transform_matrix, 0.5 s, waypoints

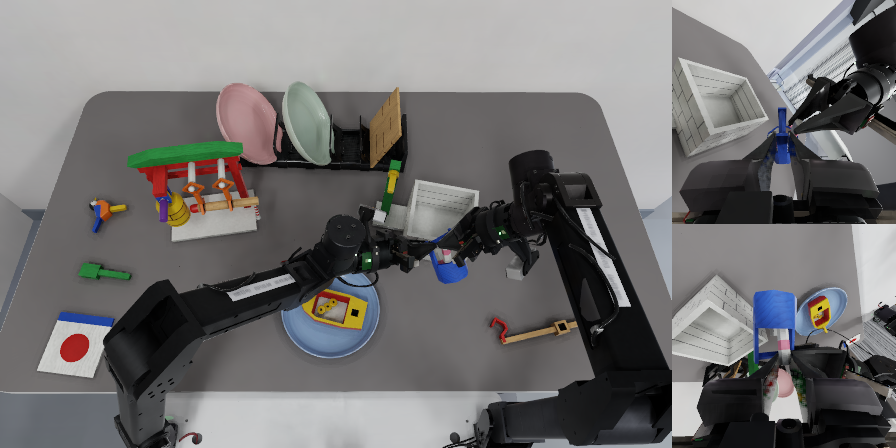R 309 -206 197, 14 53 -83, -71 64 29, 14. L 308 -178 176, 26 -94 -22, -56 -33 76, 14. Camera -3 -9 880, 45 -1 -89, 0 -100 1
right matrix: -0.691 -0.709 0.141 0.309 -0.550 0.643 0.533 -0.206 -0.468 0.291 -0.834 0.197; gripper: 0.014
left matrix: 0.789 -0.559 0.255 0.308 0.071 -0.330 -0.941 -0.178 0.610 0.761 -0.220 0.176; gripper: 0.014

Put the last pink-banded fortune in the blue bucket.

right matrix: -0.714 -0.692 0.104 0.305 -0.563 0.657 0.502 -0.210 -0.416 0.300 -0.859 0.184; gripper: 0.000
left matrix: 0.789 -0.558 0.255 0.308 0.071 -0.330 -0.941 -0.178 0.610 0.761 -0.221 0.176; gripper: 0.000
